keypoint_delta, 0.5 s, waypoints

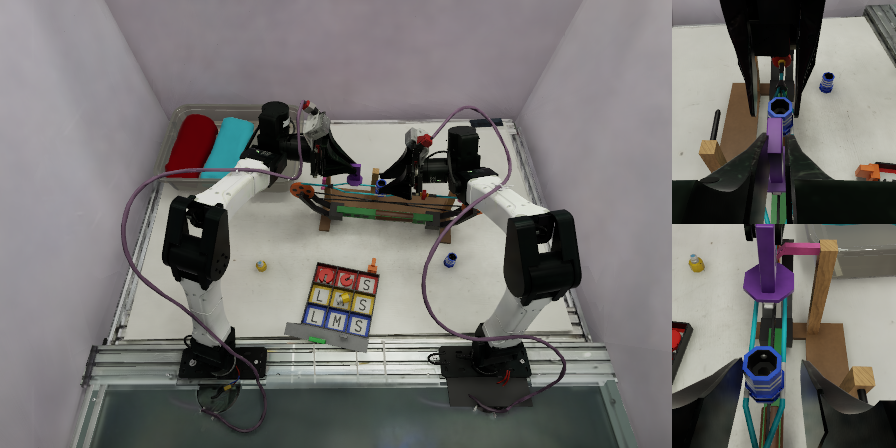R 105 746 555, -98 16 12, 12 2 99, 39. L 23 691 561, 99 5 -12, -12 -3 -99, 10. Camera 944, -2 86 51, 100 2 0

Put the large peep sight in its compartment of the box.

R542453471501515497505522505 L483457445496554542487559522
